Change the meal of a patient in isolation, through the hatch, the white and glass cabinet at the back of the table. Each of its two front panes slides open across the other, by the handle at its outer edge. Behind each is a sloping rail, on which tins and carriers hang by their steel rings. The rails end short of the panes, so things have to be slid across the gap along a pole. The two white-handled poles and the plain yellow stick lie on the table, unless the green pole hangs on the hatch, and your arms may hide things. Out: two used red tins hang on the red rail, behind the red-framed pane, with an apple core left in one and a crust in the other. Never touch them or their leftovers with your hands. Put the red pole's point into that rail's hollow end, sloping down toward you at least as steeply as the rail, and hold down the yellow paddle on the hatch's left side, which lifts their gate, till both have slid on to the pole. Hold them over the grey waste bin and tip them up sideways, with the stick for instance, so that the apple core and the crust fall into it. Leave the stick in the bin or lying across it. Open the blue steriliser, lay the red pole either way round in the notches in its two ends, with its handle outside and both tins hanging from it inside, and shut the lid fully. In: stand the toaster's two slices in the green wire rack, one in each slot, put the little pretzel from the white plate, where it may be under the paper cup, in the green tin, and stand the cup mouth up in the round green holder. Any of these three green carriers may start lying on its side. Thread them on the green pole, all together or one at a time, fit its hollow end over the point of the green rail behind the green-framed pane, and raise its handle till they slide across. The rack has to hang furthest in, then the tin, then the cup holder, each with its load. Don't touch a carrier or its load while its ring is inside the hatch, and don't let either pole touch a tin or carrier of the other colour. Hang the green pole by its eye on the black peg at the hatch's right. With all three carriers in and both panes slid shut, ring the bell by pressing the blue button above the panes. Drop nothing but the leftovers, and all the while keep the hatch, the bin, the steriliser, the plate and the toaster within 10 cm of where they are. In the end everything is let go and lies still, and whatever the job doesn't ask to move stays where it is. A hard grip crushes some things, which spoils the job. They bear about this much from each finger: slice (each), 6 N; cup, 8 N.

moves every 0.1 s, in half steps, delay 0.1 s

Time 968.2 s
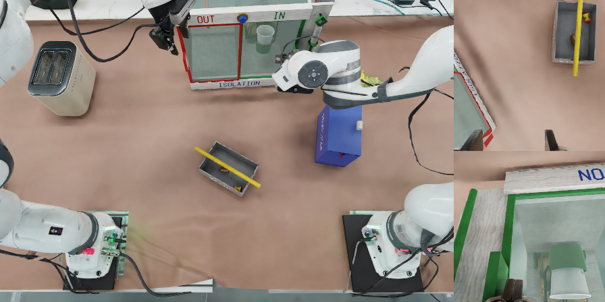C571 R558705415503570572400499506000e652609318 L468653381516598492457500410055e393595286

R534488495508506496500
R534490497508506494500
R516486492508506494500
R498482488508506494500
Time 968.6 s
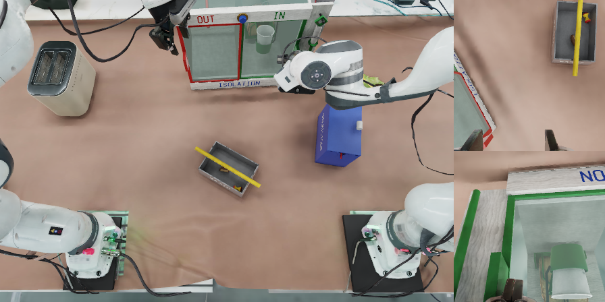C571 R559705414503570572400498505000e652608317 L468653381516598492457500410055e393595286

R483454468508506494500
R469424447508506496500
R464396425506506496500e451426397
R472378411504508494500e446414368
